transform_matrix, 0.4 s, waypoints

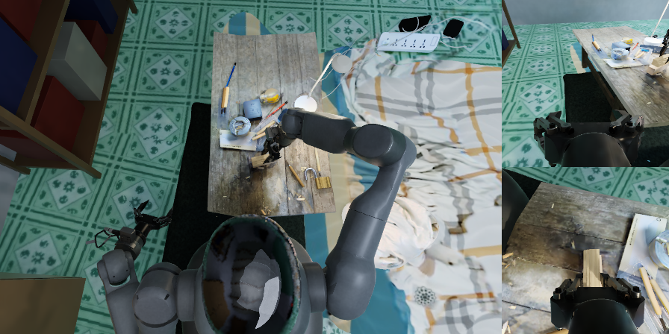R 485 -56 61, -9 33 -94, 97 25 0, 30. L 290 337 113, 77 -22 -60, -26 -97 2, 97. Camera 39 0 1255, 33 0 -95, -1 -100 0
right matrix: -0.230 0.969 -0.087 0.485 0.911 0.245 0.331 -0.056 0.342 -0.003 -0.940 0.061; gripper: 0.030
left matrix: 0.581 -0.260 0.771 0.290 -0.144 -0.965 -0.218 0.337 0.801 0.016 -0.598 0.113; gripper: 0.097

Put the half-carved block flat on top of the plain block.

right matrix: -0.249 0.964 -0.093 0.493 0.906 0.266 0.330 -0.060 0.343 -0.002 -0.940 0.051; gripper: 0.000
